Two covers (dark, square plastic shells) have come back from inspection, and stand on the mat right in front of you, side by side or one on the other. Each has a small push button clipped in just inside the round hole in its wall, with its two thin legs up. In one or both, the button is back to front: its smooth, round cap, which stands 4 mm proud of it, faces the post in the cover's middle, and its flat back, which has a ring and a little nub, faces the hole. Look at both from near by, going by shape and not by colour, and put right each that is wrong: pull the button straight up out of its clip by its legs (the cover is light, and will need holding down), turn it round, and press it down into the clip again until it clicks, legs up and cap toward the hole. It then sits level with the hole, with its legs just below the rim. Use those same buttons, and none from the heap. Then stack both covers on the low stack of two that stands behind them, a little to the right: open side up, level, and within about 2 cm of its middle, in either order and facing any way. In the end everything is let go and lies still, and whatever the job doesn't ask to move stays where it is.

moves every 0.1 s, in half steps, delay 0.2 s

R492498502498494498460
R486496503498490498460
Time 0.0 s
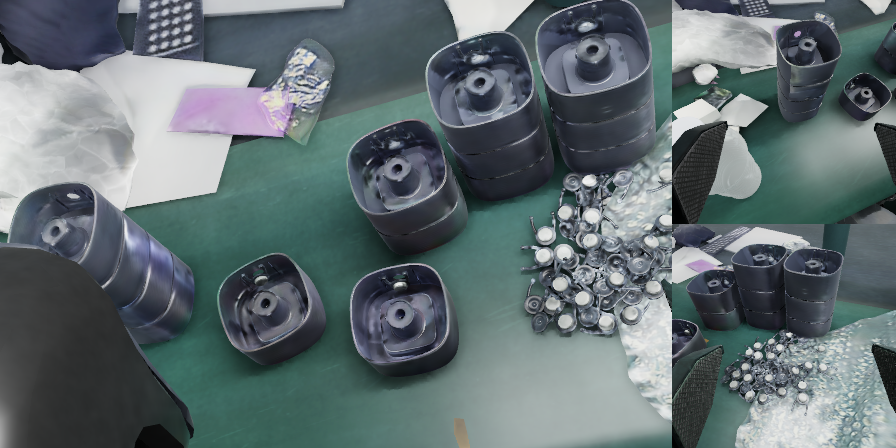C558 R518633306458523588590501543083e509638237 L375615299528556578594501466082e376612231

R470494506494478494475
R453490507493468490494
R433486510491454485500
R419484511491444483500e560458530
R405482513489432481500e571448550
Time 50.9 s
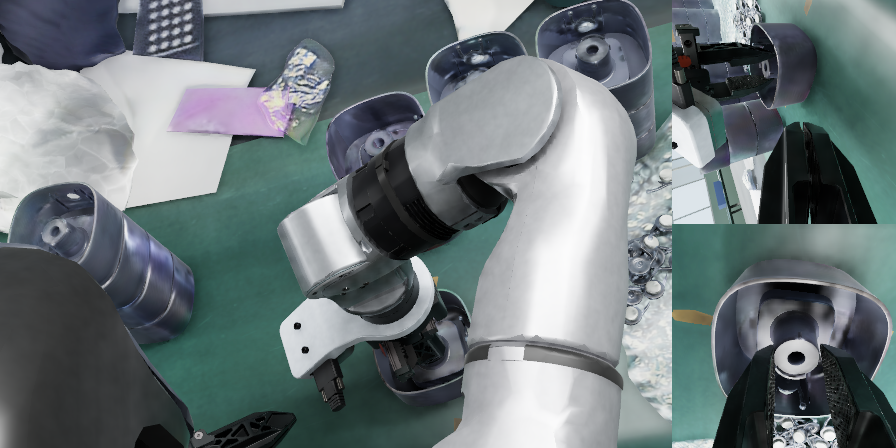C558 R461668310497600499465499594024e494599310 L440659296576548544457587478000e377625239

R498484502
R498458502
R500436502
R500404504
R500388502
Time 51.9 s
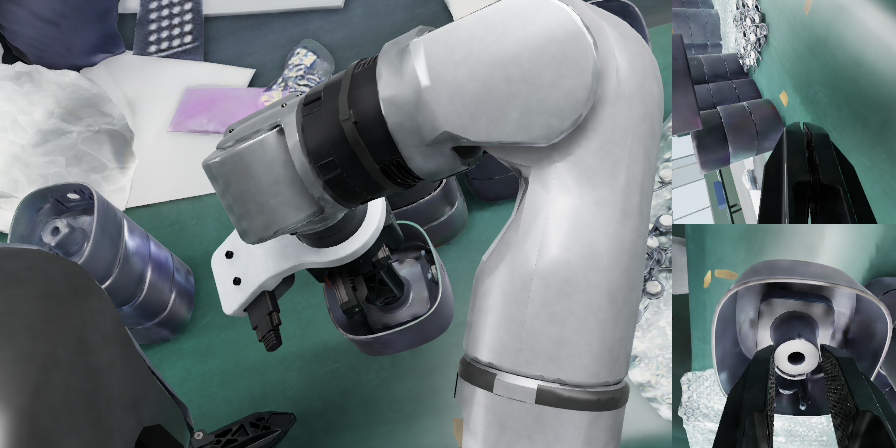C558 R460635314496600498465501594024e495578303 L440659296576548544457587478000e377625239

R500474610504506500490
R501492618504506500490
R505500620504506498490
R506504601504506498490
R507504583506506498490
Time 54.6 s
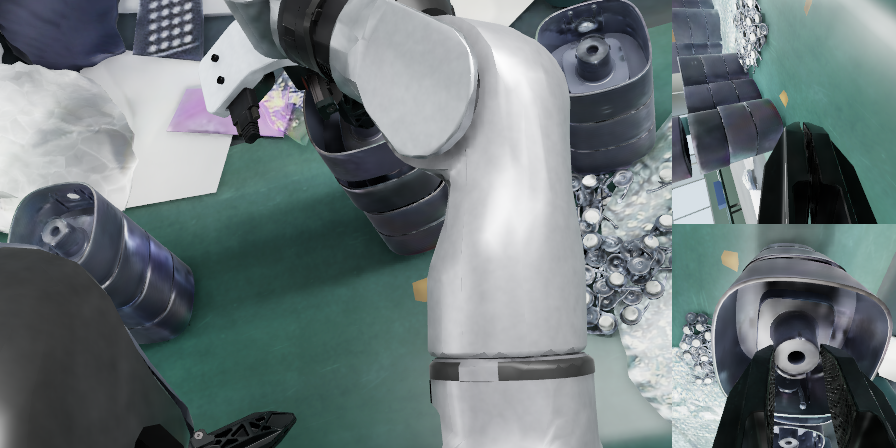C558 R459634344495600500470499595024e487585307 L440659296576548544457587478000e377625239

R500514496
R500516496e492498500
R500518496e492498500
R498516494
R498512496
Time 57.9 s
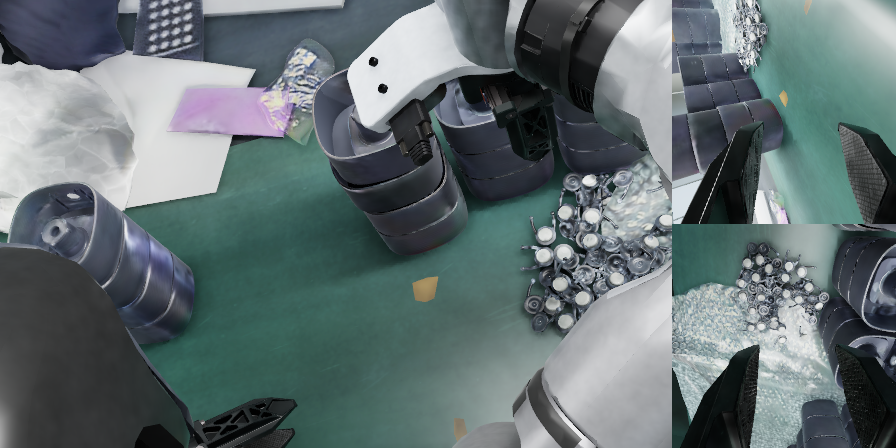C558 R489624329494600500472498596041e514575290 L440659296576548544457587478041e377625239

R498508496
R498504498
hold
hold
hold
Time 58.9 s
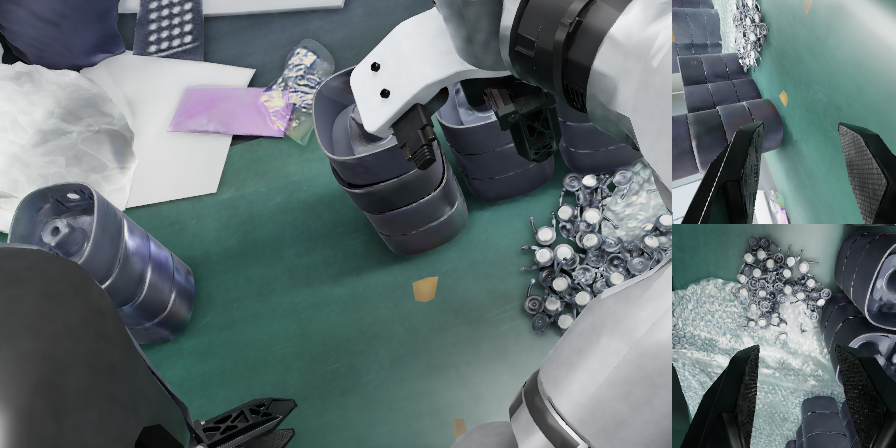C558 R489625328495600499472499596041e514575290 L440659296576548544457587478041e377625239

hold
hold
hold
hold
hold
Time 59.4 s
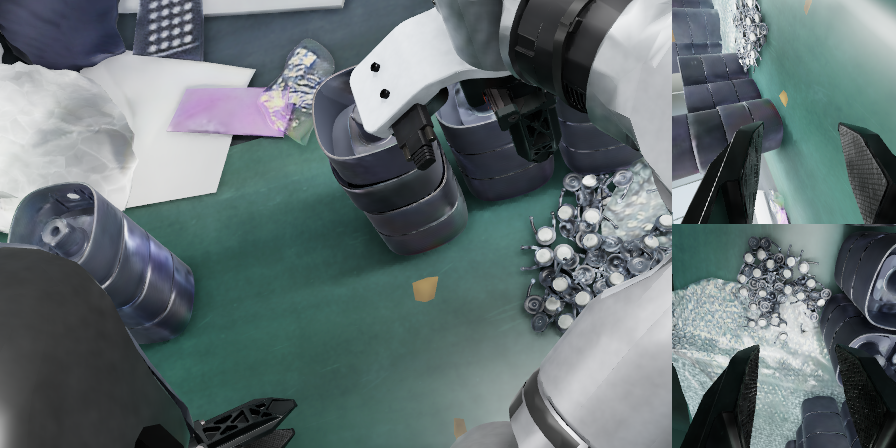C558 R489625328495600499472499596041e514575290 L440659296576548544457587478041e377625239

done
